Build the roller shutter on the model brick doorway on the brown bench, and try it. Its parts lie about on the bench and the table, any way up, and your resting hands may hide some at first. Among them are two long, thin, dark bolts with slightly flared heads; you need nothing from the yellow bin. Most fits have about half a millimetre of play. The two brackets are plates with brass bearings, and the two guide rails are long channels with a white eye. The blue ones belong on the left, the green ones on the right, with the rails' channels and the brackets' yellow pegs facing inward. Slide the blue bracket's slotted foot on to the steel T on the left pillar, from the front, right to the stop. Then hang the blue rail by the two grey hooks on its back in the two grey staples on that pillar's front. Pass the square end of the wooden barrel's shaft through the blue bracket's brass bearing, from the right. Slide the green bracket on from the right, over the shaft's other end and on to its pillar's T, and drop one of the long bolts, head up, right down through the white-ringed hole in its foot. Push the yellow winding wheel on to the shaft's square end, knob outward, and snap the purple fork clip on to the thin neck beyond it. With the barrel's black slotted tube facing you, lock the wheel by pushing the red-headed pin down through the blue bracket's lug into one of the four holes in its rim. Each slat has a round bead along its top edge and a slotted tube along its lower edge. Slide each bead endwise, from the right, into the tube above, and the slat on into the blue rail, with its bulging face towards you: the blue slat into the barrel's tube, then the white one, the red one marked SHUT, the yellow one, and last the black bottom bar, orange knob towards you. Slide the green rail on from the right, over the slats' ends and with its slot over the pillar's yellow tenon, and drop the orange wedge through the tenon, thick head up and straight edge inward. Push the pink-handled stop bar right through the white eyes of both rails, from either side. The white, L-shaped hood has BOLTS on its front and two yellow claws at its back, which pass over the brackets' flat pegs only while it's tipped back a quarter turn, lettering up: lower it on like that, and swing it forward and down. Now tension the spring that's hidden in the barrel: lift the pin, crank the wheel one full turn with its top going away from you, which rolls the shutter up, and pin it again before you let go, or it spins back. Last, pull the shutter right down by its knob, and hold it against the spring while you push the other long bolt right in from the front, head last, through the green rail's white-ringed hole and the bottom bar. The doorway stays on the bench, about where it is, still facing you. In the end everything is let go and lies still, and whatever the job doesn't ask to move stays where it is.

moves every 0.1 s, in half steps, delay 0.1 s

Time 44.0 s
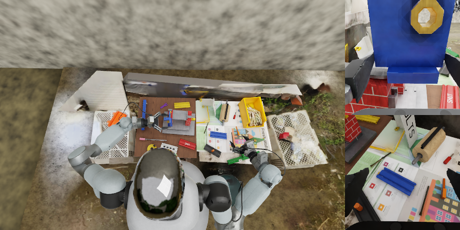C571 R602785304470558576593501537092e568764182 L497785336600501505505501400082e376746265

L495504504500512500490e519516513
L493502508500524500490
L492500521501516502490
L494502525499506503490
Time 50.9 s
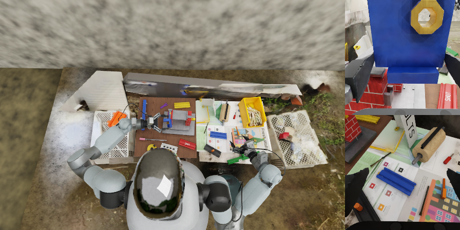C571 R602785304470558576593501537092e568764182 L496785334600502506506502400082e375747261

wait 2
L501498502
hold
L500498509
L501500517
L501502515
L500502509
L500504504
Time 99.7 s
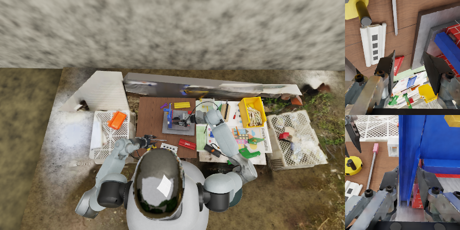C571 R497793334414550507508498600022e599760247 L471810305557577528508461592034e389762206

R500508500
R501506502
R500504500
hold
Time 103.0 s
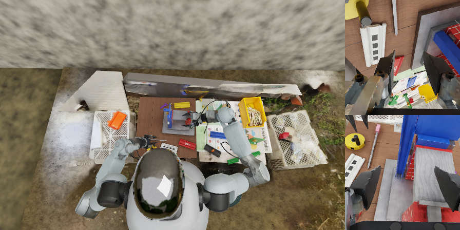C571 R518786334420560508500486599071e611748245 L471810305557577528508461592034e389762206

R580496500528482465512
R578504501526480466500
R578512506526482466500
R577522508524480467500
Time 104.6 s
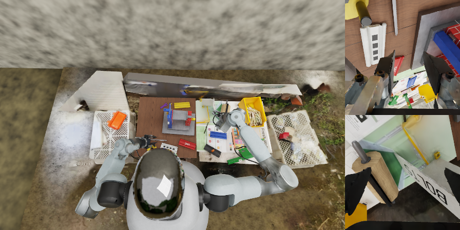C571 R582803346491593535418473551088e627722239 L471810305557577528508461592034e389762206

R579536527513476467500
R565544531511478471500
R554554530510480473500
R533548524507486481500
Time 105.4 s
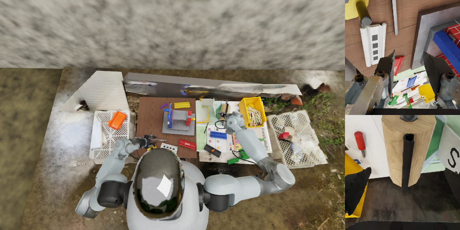C571 R603815356512586549403499525088e625725239 L471810305557577528508461592034e389762206

hold
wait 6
R501522513
R504540522
R504542522
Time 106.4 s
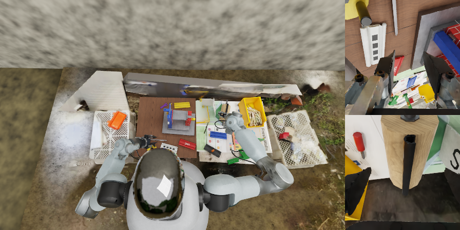C571 R603818358512586549403499525088e625727240 L471810305557577528508461592034e389762206

R508532521
R506524517
R502514510e500496513
R502512508e501490513
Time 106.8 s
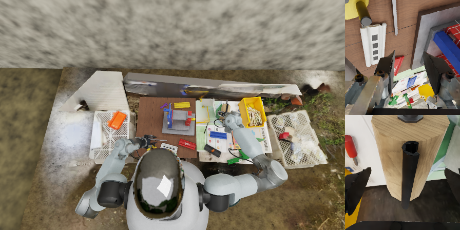C571 R604825361512587549403499526088e622731243 L471810305557577528508461592034e389762206

R505510511
R506512508
R502510508
R501508506
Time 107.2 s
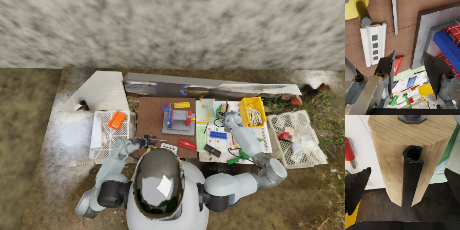C571 R605827363512587549403499525088e622731245 L471810305557577528508461592034e389762206

R500506509
R500506509
R500506509e502490510
R500504504500498500465e503488507
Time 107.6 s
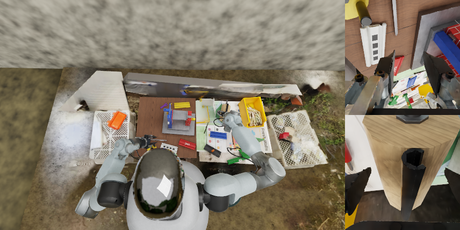C571 R605829364512587549403499526088e621732246 L471810305557577528508461592034e389762206

R503498501500498500465
R505496502502500499472
R501498502500500500487
R501498502500500500487
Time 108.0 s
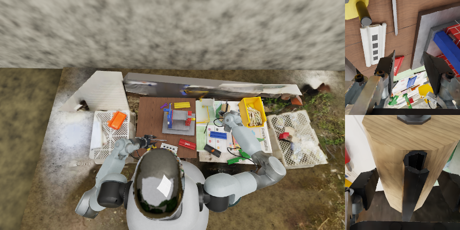C571 R605830364512587549403499525067e621731247 L471810305557577528508461592034e389762206

R501498502500500500487
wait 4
R500472500
R498444501502498499490
R487408500506492489490
R474388497508490479490
R447386485509482472490
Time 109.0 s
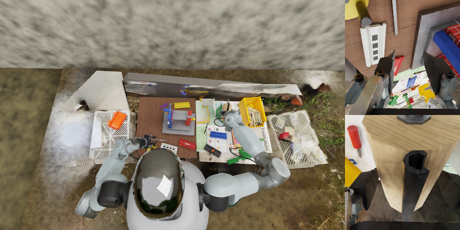C571 R605819362516586549403505523067e624726245 L471810305557577528508461592034e389762206

R434386478511478466490
R432384477514476465490
R431384479517476466490
R424390489518476472490
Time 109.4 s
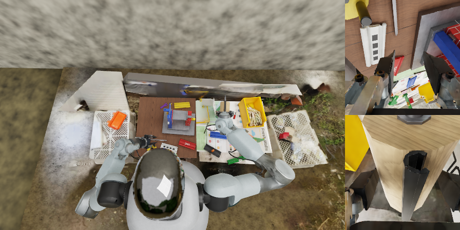C571 R596800358528578556404525513067e625722244 L471810305557577528508461592034e389762206

R417398497519474475490
R399422510519470475490e489510534
R383444515516468477490e480524551
R374472519516466477490
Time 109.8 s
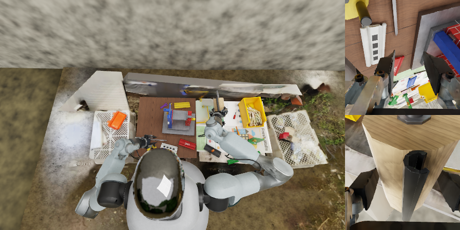C571 R578779357532562572411546499067e624724248 L471810305557577528508461592034e389762206

R380482523518464476490
R391496512516464473490
R404496507518464472490
R418498499518466472490e488494536
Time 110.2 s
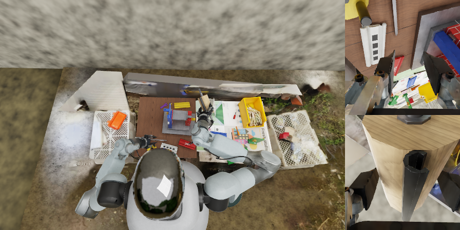C571 R557776361524548584422562487067e619731256 L471810305557577528508461592034e389762206

R430496493519468469490e493484537
R439488489521468470490
R445490482521468470490
R459490475520468468490
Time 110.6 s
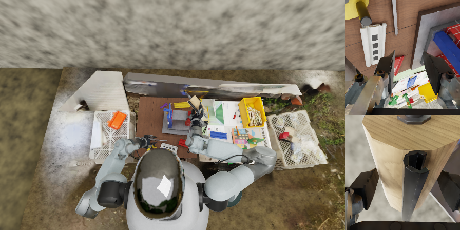C571 R540775359508529595445581480067e617729262 L471810305557577528508461592034e389762206

R469488471520468468490
R478488468521470470490
R484492466521470470490e514446516
R493500466521468470490e513438518
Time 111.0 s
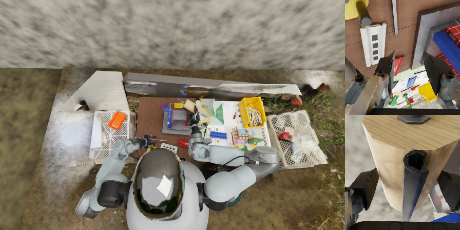C571 R533773353491515598469594483067e619723263 L471810305557577528508461592034e389762206

R496500469521468470490
R502508472520468471490
R498506477520464473490e455400607
R486502489515472480490e452436586
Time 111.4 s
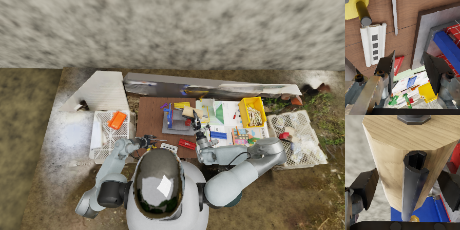C571 R531774346469504595491599493067e618709272 L471810305557577528508461592034e389762206

R472502498509484487490
R469496499506490495490
R475496498505494497490e470494536
R488496499e478492528
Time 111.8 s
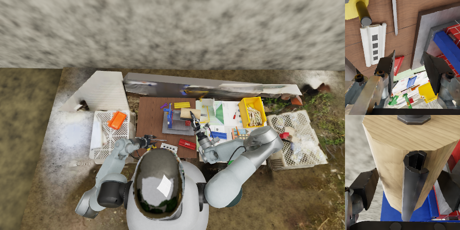C571 R528775345460502591500600498067e612703283 L471810305557577528508461592034e389762206

R490492498
R497492499
R497492499
R497492499
R497492499
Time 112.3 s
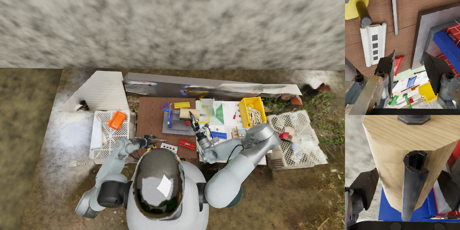C571 R526776345459502591501600499067e609702287 L471810305557577528508461592034e389762206

R498494501
R498496501
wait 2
R492496497
R487496495498498501490
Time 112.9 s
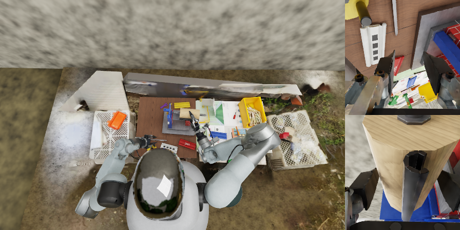C571 R526775344459501591501600499067e609702287 L471810305557577528508461592034e389762206

R487498495e485492516
R488498499e481494520
R487500500
R487500500
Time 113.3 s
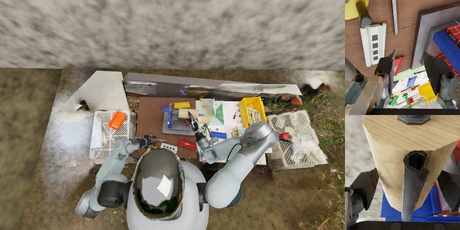C571 R524774344458502591501600499067e607701289 L471810305557577528508461592034e389762206

R487500500
R487500500
R487500500
R489500501
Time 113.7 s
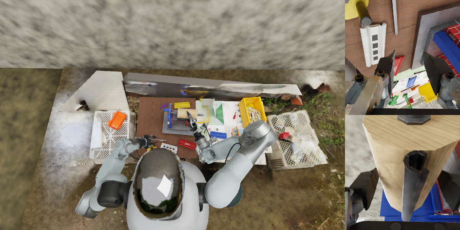C571 R522774344458502591501600498067e606702290 L471810305557577528508461592034e389762206

R494500501
hold
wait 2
R489500501
R478500501
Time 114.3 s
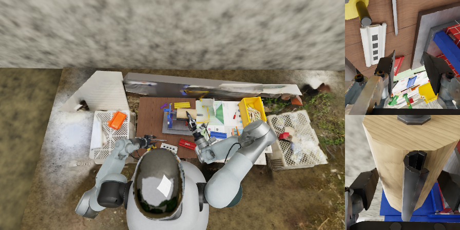C571 R521774344458502591501600498067e605702291 L471810305557577528508461592034e389762206

R474500501
R478500501
R485500501
R489500501
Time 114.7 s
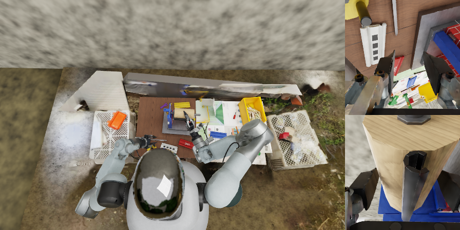C571 R517775345458502591501600498067e603704292 L471810305557577528508461592034e389762206

R489500501
R489500501
R489500501
R489500501
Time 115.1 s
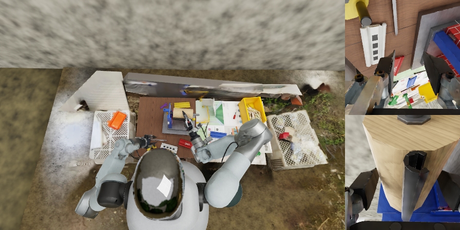C571 R515775345458502591501600498067e603705293 L471810305557577528508461592034e389762206

R487500500
R493500499
hold
hold
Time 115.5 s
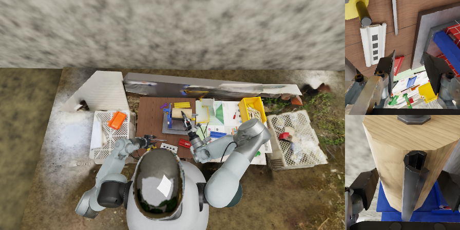C571 R513775345458502591501600498067e602706294 L471810305557577528508461592034e389762206

hold
R494500501
R487500501
R486500502
R489500501
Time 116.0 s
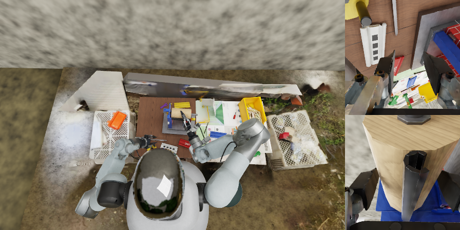C571 R512775345458502591501600498067e601706294 L471810305557577528508461592034e389762206

R490500502
R488500503
R490500502
R494500501
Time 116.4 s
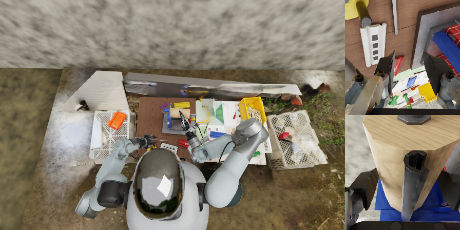C571 R510775345458502591501600498067e600707295 L471810305557577528508461592034e389762206

hold
hold
hold
R498500501502500499527
R498500501502500499527
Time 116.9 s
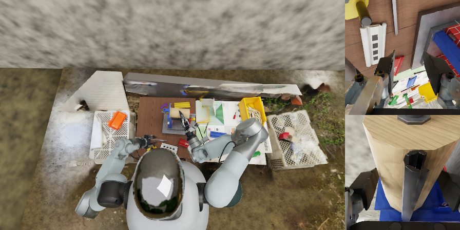C571 R510775345458502591501600498067e600708295 L471810305557577528508461592034e389762206

R498500501500500500522
R502506499497500499508
R504508498
R504508498
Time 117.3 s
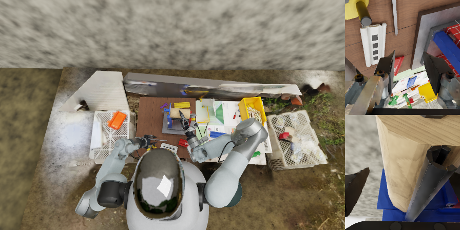C571 R509773346458500591500600500092e599708295 L471810305557577528508461592034e389762206

R504510498
R504510498
R504512498
R504516498
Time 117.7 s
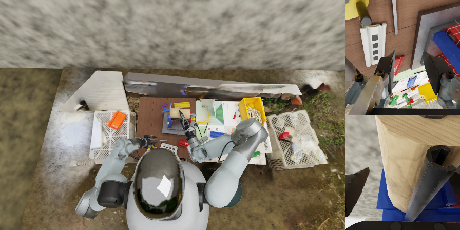C571 R509773346458500591500600500092e599708295 L471810305557577528508461592034e389762206

R506516493
R507510488
R513508476
R518508467
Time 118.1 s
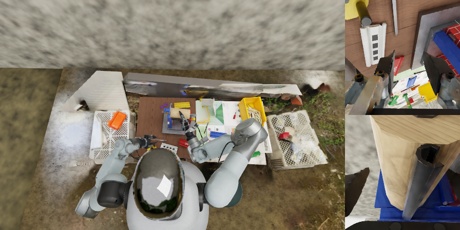C571 R509774344458500591500600500092e600709294 L471810305557577528508461592034e389762206

R527512445
R537510428
R527514450
R514512482
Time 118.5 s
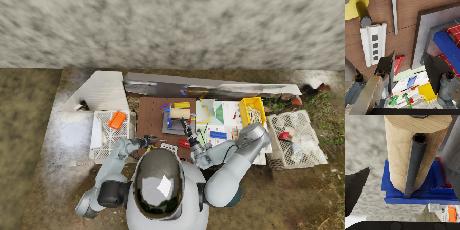C571 R513774335457499590500600501092e604711290 L471810305557577528508461592034e389762206

R503504496
R504504498
R504504498
R504504498
R502504499
R502504499
R501504497
R501504497
R502504499
R502504499
R502504499
R521502497491506504500
R540500497480514509500
R562502500473522517500
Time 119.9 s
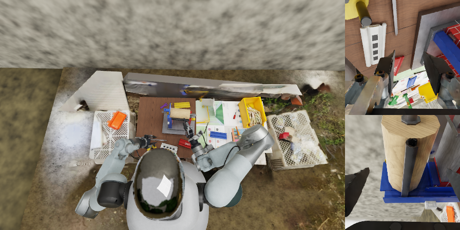C571 R516775333459502591499600497092e607711287 L471810305557577528508461592034e389762206

R572504499468526522500
R583516503467528524500
R586524504469528528500
R590540500472530526500
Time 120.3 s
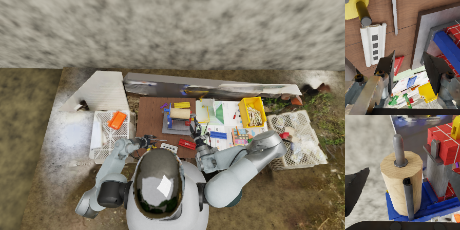C571 R533778334476520595479594474092e617704276 L471810305557577528508461592034e389762206

R593546496475532527500
R594552489479534530500e539506418
R599554485483534530500e536512412
R608560476485536529500
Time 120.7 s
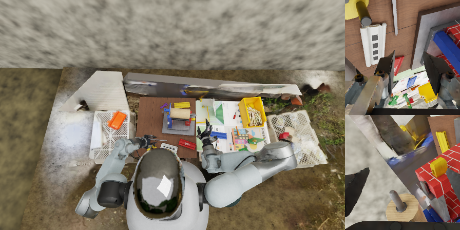C571 R552787333492533594453582467092e624702263 L471810305557577528508461592034e389762206

R608560471485536529500
R608560467485536529500
R612556465489536529500
R612554461489534529500e516490422
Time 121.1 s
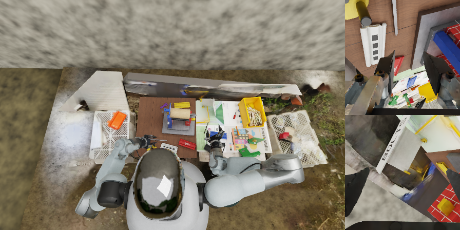C571 R573799327507543590428565475092e629701249 L471810305557577528508461592034e389762206

R615556457489532529500e514484416
R618548456491532528500
R617546452491530528500
R618540449493528528500
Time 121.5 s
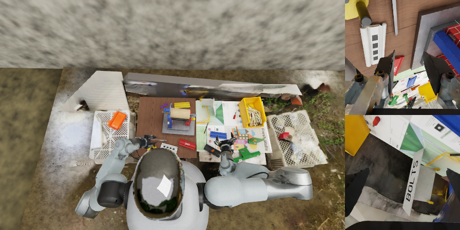C571 R596810318516552584411544489092e631697234 L471810305557577528508461592034e389762206

R619536448492526526500
R621528443492522526500
R622516445495522527500
R628508447494522525500e487460440
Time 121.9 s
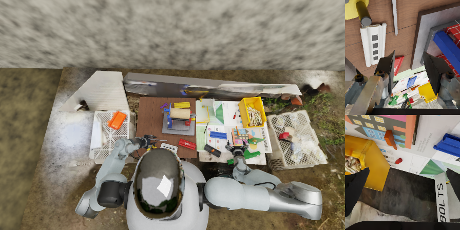C571 R615817308517560578403526501092e631692219 L471810305557577528508461592034e389762206

R628502453495518522500e489462457
R620496468493514519500
R616494474492514517500
R586490491497510512500
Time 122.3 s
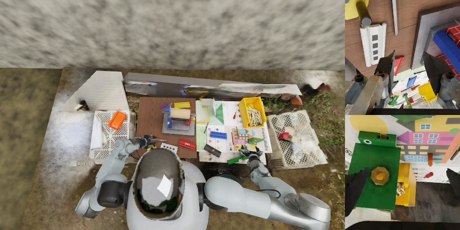C571 R638819298514568572401507513092e628684208 L471810305557577528508461592034e389762206

R567492493499506507500
R533498495
R517498499
hold
